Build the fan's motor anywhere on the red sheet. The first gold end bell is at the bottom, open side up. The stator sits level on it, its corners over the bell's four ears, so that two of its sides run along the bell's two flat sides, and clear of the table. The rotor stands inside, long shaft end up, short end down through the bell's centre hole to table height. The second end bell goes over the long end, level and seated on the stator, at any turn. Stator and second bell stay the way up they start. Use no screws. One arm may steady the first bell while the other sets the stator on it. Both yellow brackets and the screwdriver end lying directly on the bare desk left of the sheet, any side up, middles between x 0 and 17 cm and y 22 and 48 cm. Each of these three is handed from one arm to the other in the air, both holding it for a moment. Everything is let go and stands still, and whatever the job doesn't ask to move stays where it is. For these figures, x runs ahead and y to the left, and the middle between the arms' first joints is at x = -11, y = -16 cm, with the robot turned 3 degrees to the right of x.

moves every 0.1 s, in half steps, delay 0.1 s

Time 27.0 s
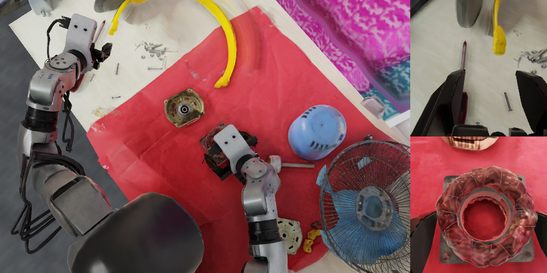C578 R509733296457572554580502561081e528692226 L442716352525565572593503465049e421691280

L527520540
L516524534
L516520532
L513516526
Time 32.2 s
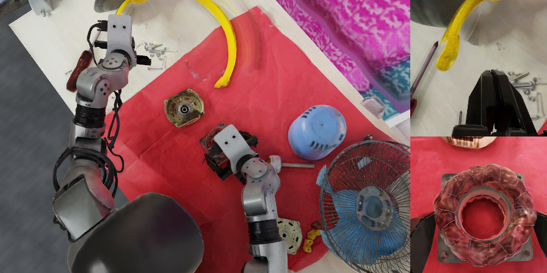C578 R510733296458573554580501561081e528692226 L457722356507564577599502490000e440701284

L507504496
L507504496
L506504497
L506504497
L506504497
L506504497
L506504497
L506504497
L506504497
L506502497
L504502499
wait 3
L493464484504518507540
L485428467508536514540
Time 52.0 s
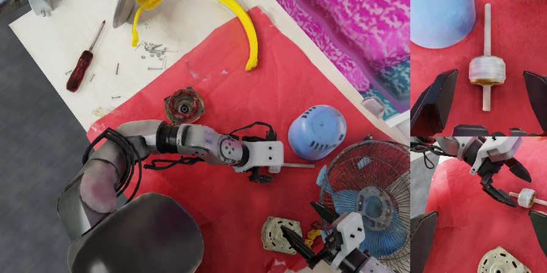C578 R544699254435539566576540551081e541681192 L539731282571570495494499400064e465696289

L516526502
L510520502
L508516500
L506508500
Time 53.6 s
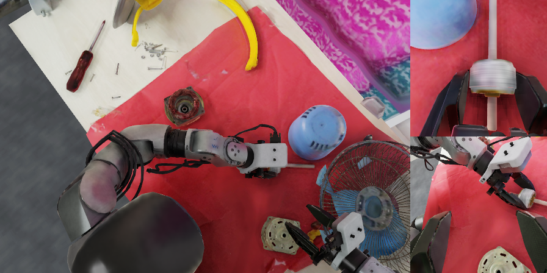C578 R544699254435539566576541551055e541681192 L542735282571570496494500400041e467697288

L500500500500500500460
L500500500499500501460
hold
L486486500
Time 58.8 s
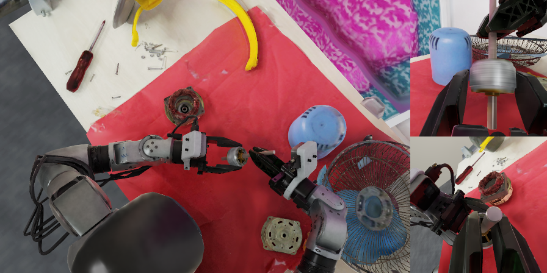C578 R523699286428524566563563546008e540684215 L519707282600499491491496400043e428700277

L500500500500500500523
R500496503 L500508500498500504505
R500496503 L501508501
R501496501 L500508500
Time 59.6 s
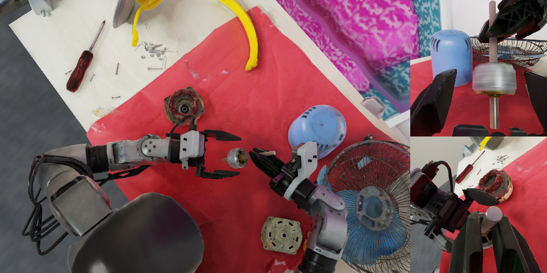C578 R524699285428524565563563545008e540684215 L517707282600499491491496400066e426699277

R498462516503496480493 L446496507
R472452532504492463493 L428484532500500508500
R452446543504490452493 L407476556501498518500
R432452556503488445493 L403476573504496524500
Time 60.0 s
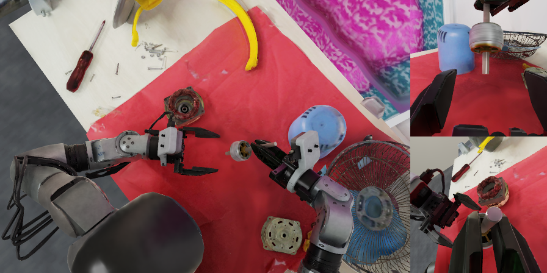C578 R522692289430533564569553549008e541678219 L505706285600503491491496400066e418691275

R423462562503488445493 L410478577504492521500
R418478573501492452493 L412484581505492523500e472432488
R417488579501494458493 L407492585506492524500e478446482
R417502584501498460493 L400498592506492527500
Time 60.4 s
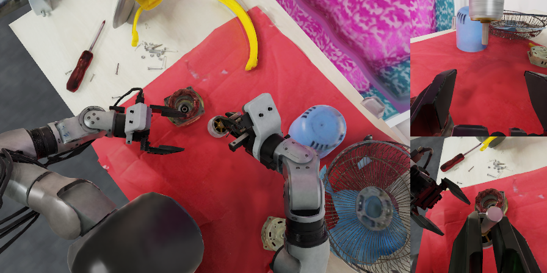C578 R504684302437553557576527559008e535668235 L486704298598520493493497400066e410673276

R421512586501500460493 L391506595506490530500
R430536583502500462493 L396512591505490528500
R439554580504500463493 L402516582504490524500
R469580557505502470493 L421516564502492520500
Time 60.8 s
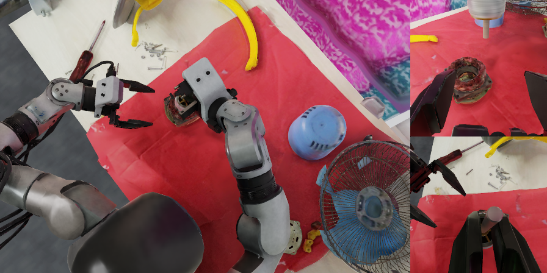C578 R489686314445564554577513563008e522662247 L472705309594534495495500400066e408668275

R495592535505502476493 L435516551501490516500
R517578517505504485493 L461510532500492508500
R511556512504502490493 L477506519500494506500
R508534509504502493493 L487506510497494503500
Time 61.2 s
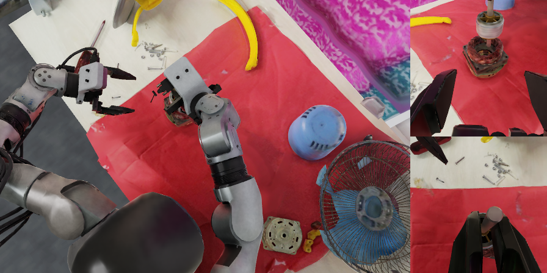C578 R485701319452569555578505563008e514666250 L463707316591541497497501400066e409668276

R506526506503502494493 L490504510497494503500
R506514506503502494493 L490504510497494503500
R506508506 L490504510497494503500
R504502504 L488504508497494503500
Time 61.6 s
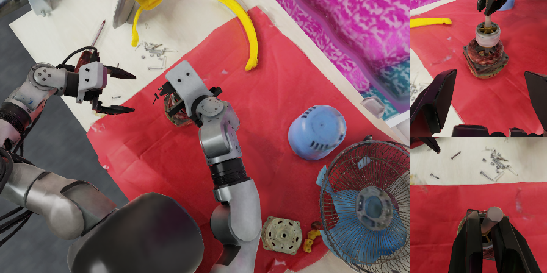C578 R486704319453569555578504562008e513668250 L463707316591541497496501400066e409668276

R504502504 L488506508497494503500
R504500504 L490504510497494503500
R504500504 L488506508497494503500
R504500504 L488504508497494503500
R503500503 L490504510497494503500
R503500503 L490504510497494503500
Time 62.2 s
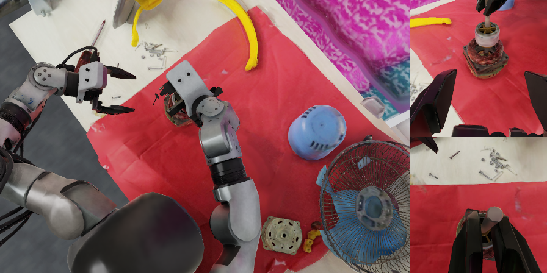C578 R486705319453569555578504562008e513668250 L463707316591541497496501400066e409668276

L490504510497494503500
R504502504 L488504508497494503500
R504502504 L488504508497494503500
R506502503 L491504505
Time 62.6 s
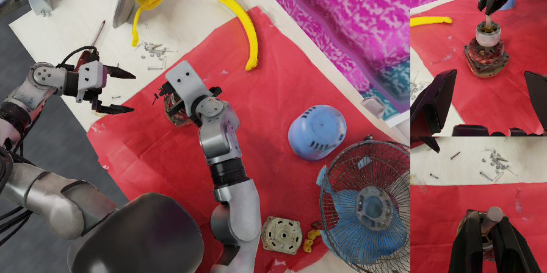C578 R486704319453569555578504562008e513668250 L463707316591541497497500400066e409668276

R504500504 L493504507
R503500503 L493504507
R503500503 L493504507
R503500503 L493504504
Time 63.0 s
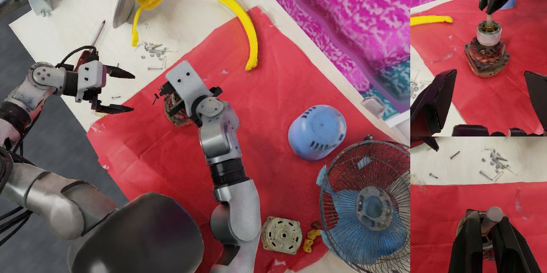C578 R486704319453569555578504562008e513668250 L463707317591542498497500400066e409668276

R504500504 L494504503
R504500504 L496502501
R504500504 L497502503
R504500504 L496502504
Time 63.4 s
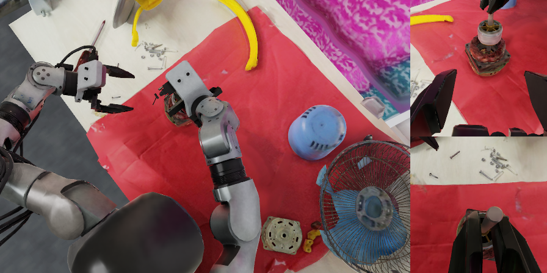C578 R486705319453569555578504562008e513668250 L462707317591542498498500400066e409668276

R504500504 L497502503
R504500504 L496502504
R504500504 L497502503
R504500504 L497502503
L496502501
L496502501
L496502501
R503508500 L497502503
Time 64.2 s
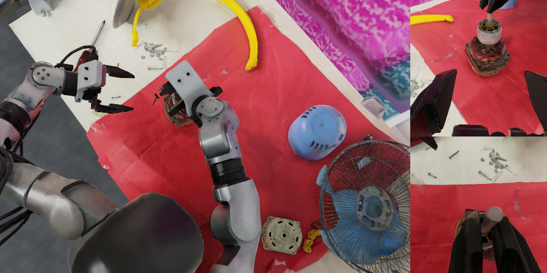C578 R486705319454569555578503562008e513668250 L462707317591542498498500400066e409668276

R504518499504498499493 L497502503
R501528499 L496502501
R500532500 L496502501
R499532501 L496502501
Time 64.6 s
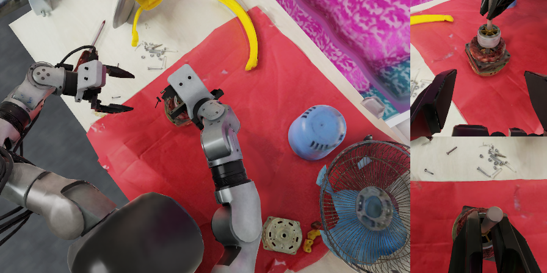C578 R487708319454568556578501563008e514670249 L462707317591542498498500400066e409668276

R500536500 L496502501
R501526501 L497502503
R500518500 L497502503
R500514500
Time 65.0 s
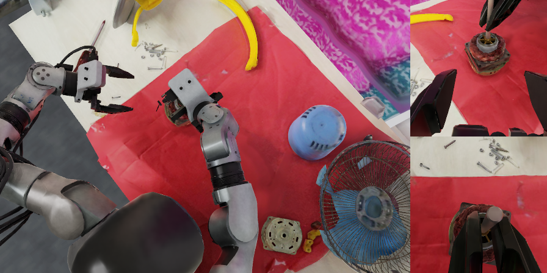C578 R487713319454568557578501563008e513672249 L462707317591542498498500400066e409668276

R499514499
R499514499
R499514499
R499512496
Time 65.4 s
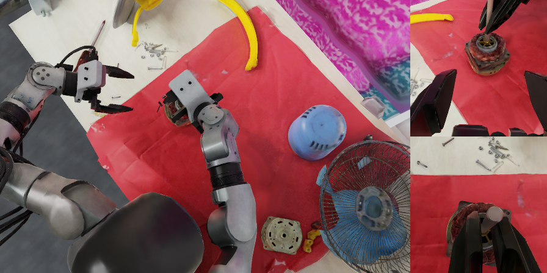C578 R487715319454568557578501562008e512673249 L462707317591542498498499400066e409668276

R500510494
R500506497
R501504499
R501506501
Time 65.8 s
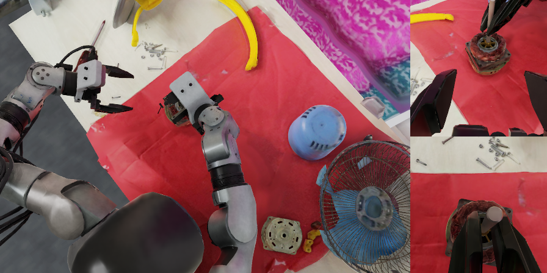C578 R487716319454568557578501563008e512674248 L462707317591542498498499400066e409668276

R500504503
R500502503
R498500504
R497500503
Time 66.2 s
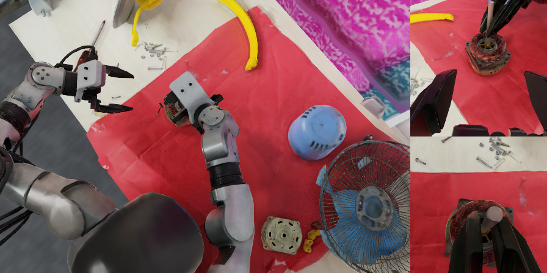C578 R487717319454568557578501563008e511674249 L462707317591542498499499400066e409668276

R496500501
R496500498
R494500497
R496500496
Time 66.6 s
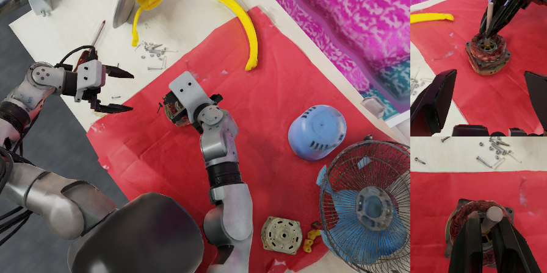C578 R487717319454568557578501562008e511674249 L462707317591542498499499400066e409668276

R497500494
R499502496
R500502497
R501504499
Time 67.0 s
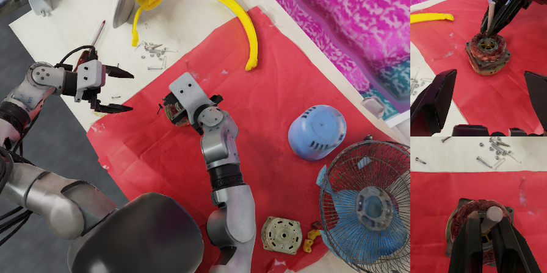C578 R487717319454568557578500563008e512674248 L462707317591542498499499400066e409668276

R500506500
R500508500
R499508501
R499504501
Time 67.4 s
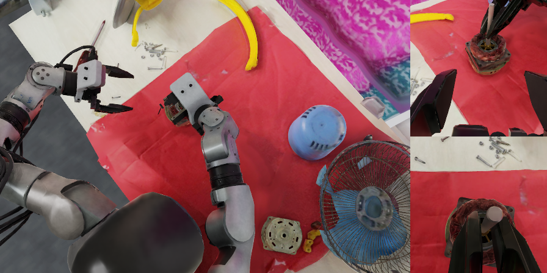C578 R487718319454568557578501562008e511674249 L462707317591542498499499400066e409668276

R499504501
R499502499
hold
hold
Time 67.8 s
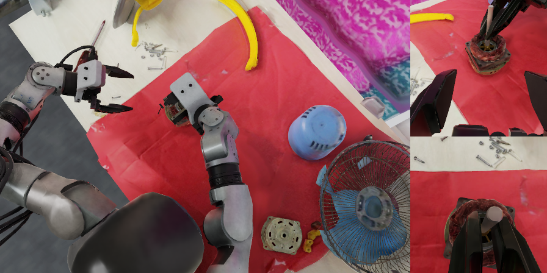C578 R487718319454568557578501562008e511674249 L462707317591542498499499400066e409668276

hold
hold
R499500499499500501521 L500500500500500500516
R500500500499500501521 L500500500500500500516
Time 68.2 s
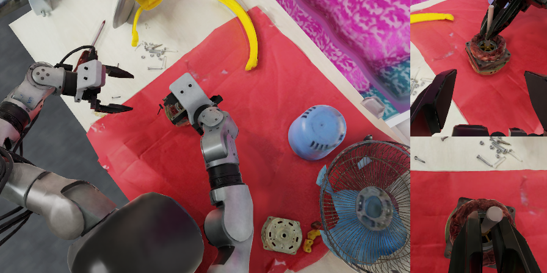C578 R487718319454568557578501563009e511674249 L462707317591542498499499400069e409668276

R500500500499500501517 L500500500500500500510
hold
hold
hold
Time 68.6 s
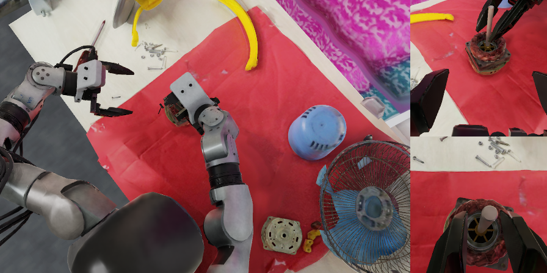C578 R487718320454568557578500563027e511674249 L462707317591542498499499400081e409668276

hold
R512490483
R526480467
R532472456 L534498457501514501500
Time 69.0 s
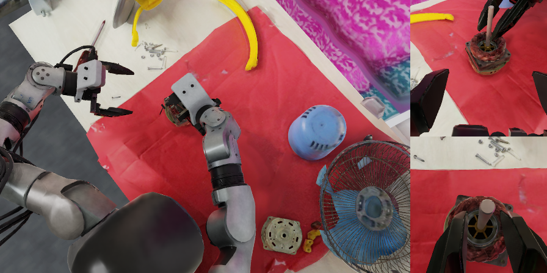C578 R491717318455568557579501561027e515675247 L462707317591542498499499400081e409667276

R518470452 L566496415501530504500
R542462443 L598496385503542506500
R568454435503498503500 L609498383504546504500
R588448427504498504500 L615510391504530504500
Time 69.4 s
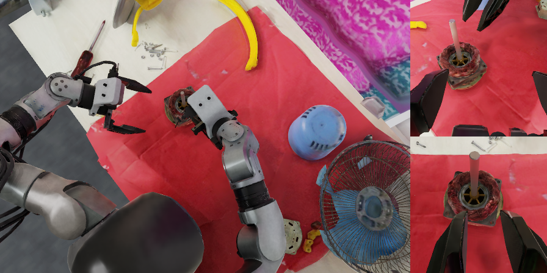C578 R499712310456569557579500562027e527677240 L473707304588544485483499401081e410665277

R585446424504496507500 L614524400501514507500
R587450426504496507500 L617534408500502508500
R585454430505496509500 L617544411498498510500e572530573
R587458434507496507500 L606552411496492510500e558612544
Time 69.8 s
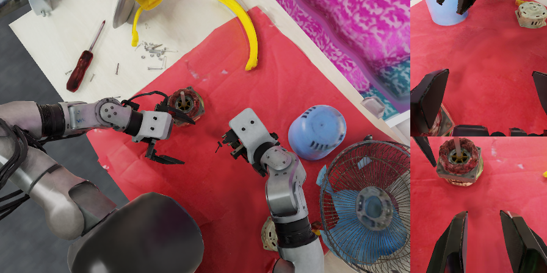C578 R519704295455568558579501561027e541674225 L499708288586546479473507404081e420668288

R591460436507496507500 L590578395488492520500
R598464432508496506500 L568610369489502535500
R606468429508498506500e513494438 L565596380501502530500
R602476436508500503500e507498452 L564580381507500521500
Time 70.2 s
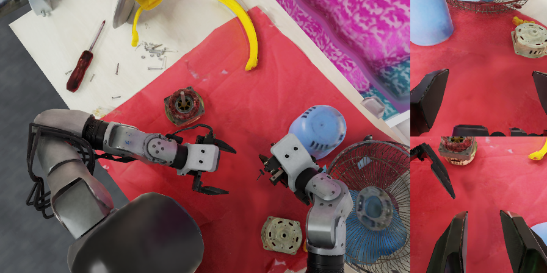C578 R535700282450564558577503563027e545671213 L518717270585548479478497403081e436690290

R593480444507500502500 L567570384507500516500
R577484457506502500500 L559562400510500513500
R563488465 L555554412510498510500e582552427
R537494478 L541540436511498506500e560534438
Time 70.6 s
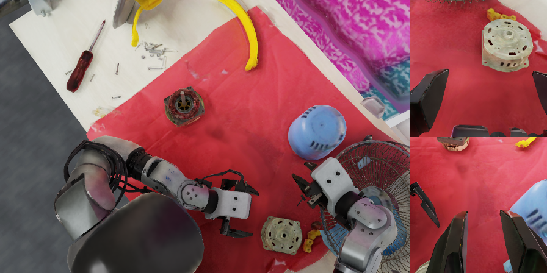C578 R547697275449562559577502564027e546671208 L528726252582554480479496402081e453704283

R522496488 L535528450508498503500
R510494496 L518518478508500500500
R510496496 L510502485
R510496496 L506492494504502496500
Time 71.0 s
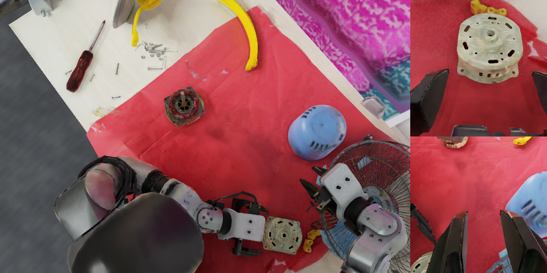C578 R550697273449562559577502564027e546670207 L533732245580558483481498402081e460708275

R509496497 L506488494503502494500
R509496497 L504488493503504494500
R509496497 L504488493502504496500
R509496497 L504488493502504496500
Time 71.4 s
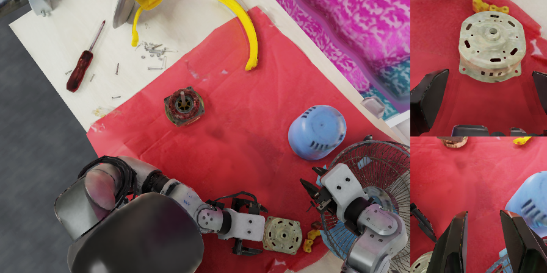C578 R550697273449562559577502564027e546670207 L533733245580558484481499402081e460708275

R509496497 L504488493502504496500
R509496497 L506486494502502493500
R507496499 L504486496502502493500
R504498499 L506486494502502493500
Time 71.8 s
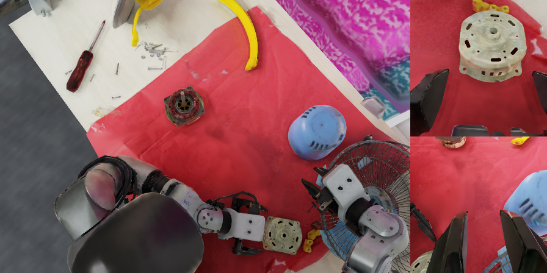C578 R551697273449562560577502563027e546670207 L533733245580558484481499402081e460708275

L504488493
L504488493
L503488492
L503488492
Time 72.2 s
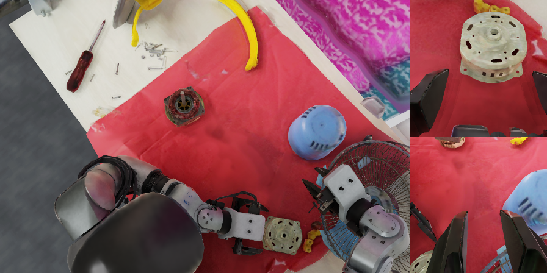C578 R551697273450562560578502563027e546670207 L533733245580558484481499402081e460708275

L522502488502504496500
L540516484502506496500
L551514484502504496500
L550504486503504494500
L544494486502504493500
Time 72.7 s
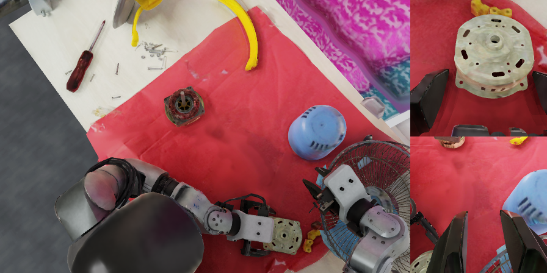C578 R551697273450562560578502563027e546670207 L539736244580558484481499402081e464708273

L540492487503504494500
L531490489503502494500
L527488488503502494500
L517486492502502493500
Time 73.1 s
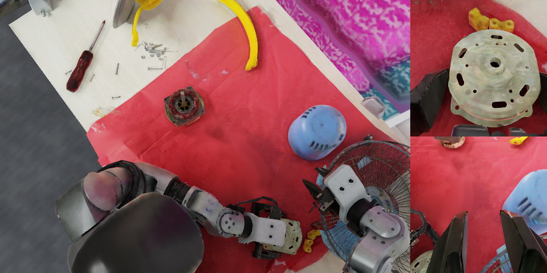C578 R551697273450562560578502563027e546670207 L544737243580558484481499402081e469707271

L514484492502504493500
L509484495502504493500
L509484495503504494500
L509484495502504493500
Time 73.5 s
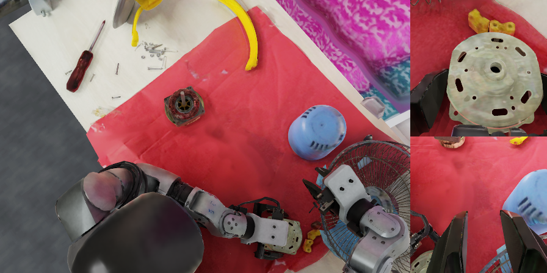C578 R551697273450562560578502563027e546670207 L545737242580558484481499402081e470707271

L509484495502504493500
L509484495502502493500
L507484496503502494500
L507484496503502494500
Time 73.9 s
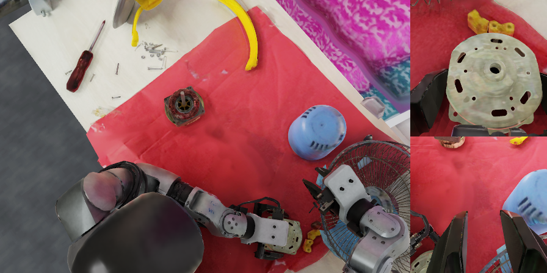C578 R551697273450562560578502563027e546670207 L545737242580558483481499402081e470707271

L507484493503504494500
L507482493502504493500
L507482493502504493500
L507482493502502493500
L509480492502504493500
L510476490503504492500
L512476489502506490500
L512476489502506490500
L510478490502504490500
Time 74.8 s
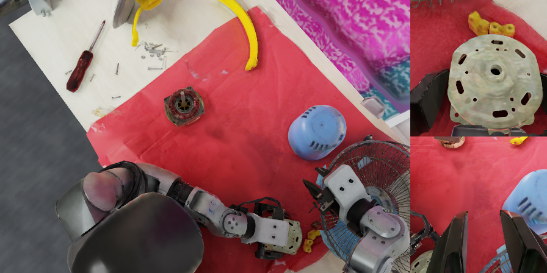C578 R551697273450562560578502563027e546670207 L546737242580558483480499402081e470706271

L509480492503504492500
L509482492502504493500
L507482490502504493500
L507482490503504494500
L507482490503504494500
L506482492502504493500
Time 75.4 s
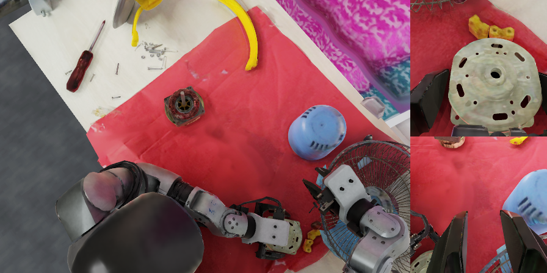C578 R551697273450562560578502563027e546670207 L546736242580557483480500402081e470706271

L506482492502504493500
L507482490502504493500
L506484492502504493500
L506484492502504493500
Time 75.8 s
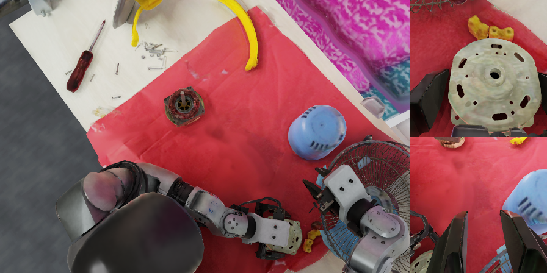C578 R551697273450562560578502563027e546670207 L546736242581557483480500402081e470706271

L507484490502504493500
L506484492502504493500
L506484492503504494500
L506484492503504494500
L506486492503504494500
L507484490502504493500
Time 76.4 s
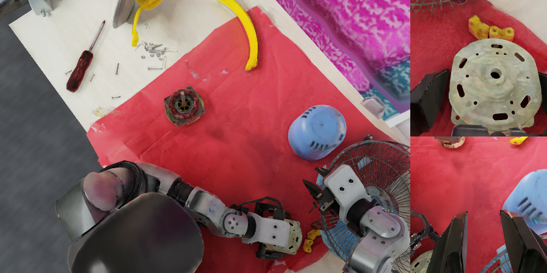C578 R551697273450562560578502563027e546670207 L546736243581557483480500402081e470706271

L507484490502504493500
R500500500500500500540 L507484490502504493460
R500500500500500500540 L506484492502504493460
R500500500500500500540 L506484492503504494460
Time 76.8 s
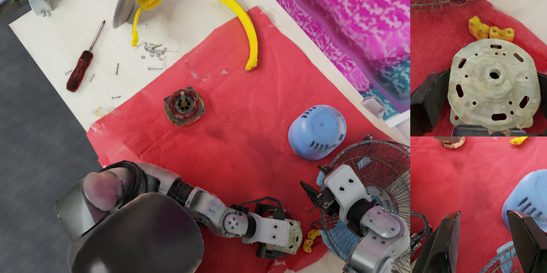C578 R551697273450562560578502563050e546670207 L546736243581557483480500402077e470706271

R500500500500500500522 L506484492503504494460
R500500500500500500510 L506484492503504494460
L506484489502504493490
L506484489502504493490
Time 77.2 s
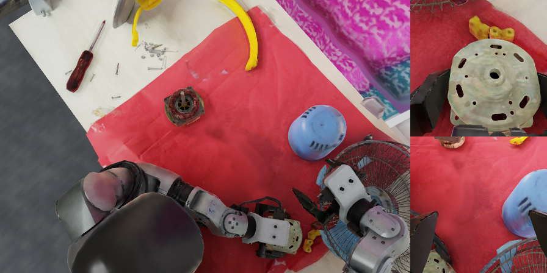C578 R551697273450562560578502563081e546670207 L546736243581557483480500402077e470706271

L506484492500504494490
L506486492500502494490
L494464503500502497490
L484442512499500499490
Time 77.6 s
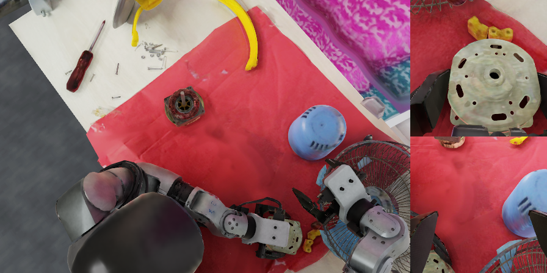C578 R551697273450562560578502563081e546670207 L546736243581557484480501402077e470706272

L454420541499504499490
L429414565499506496490
L410410580500508494490
L408406571497510491490
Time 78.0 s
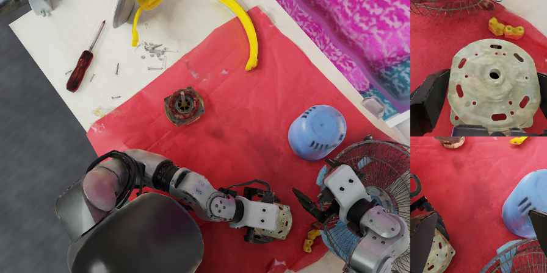C578 R551697273450562560578502563081e546670207 L537726253580558484479501402077e464704279

L408406571497510491490e419468555
Re502486496 L408408574497508491490e411454551
R471496522e503484503 L409414575499508493490
R444492545 L409420581500508492490
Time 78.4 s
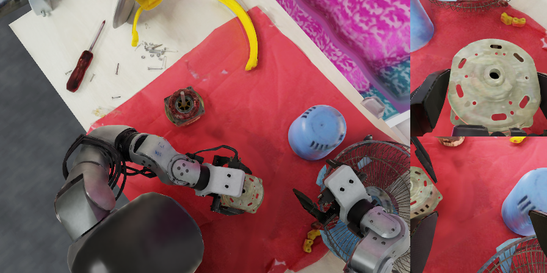C578 R551696273451563561578500562081e546669208 L517711269579558480476500403077e445696289

R406490570 L410428580500506492490
R393488582 L412428584500502489490
R389494581504492507500 L410434597505492487490
R396500577508484514500 L405440609507484487490
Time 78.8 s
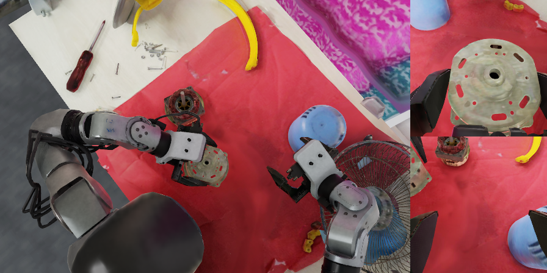C578 R536694285449562560577501564081e546669213 L501705279577558475473494404077e426686289

R405508571515474522500 L399454618513478490490
R412512570522468526500 L395464619514476492490
R426516559523468522500 L401478608514478498490
R436516549521470519500 L408484595511482500490
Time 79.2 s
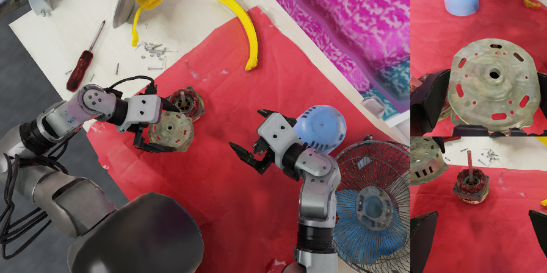C578 R518695298432547556565504576081e540674226 L483699296582555485485495401077e413683277

R454514538515476513500 L429490573508488500490
R462510530512482510500 L442494558506490500490
R484508515507490504500 L465496533506494500490
R494502506504496502500 L483498517
